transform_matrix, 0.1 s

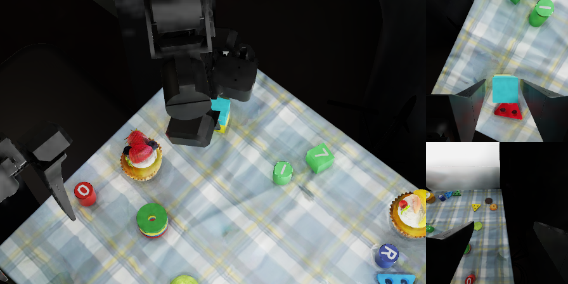R 355 -254 266, 75 -1 -66, -2 -100 -1, 86. L 304 82 47, 26 19 -95, 47 -88 -4, 49. Camera 634 -275 921, -31 32 -90, 72 69 0
right matrix: 0.662 -0.019 0.749 0.355 -0.022 -1.000 -0.006 -0.254 0.749 -0.013 -0.663 0.266; gripper: 0.086
left matrix: 0.841 0.473 0.260 0.304 0.437 -0.880 0.188 0.082 0.318 -0.045 -0.947 0.047; gripper: 0.049

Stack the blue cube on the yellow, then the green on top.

left matrix: 0.841 0.470 0.267 0.310 0.433 -0.882 0.187 0.085 0.323 -0.042 -0.945 0.067; gripper: 0.045
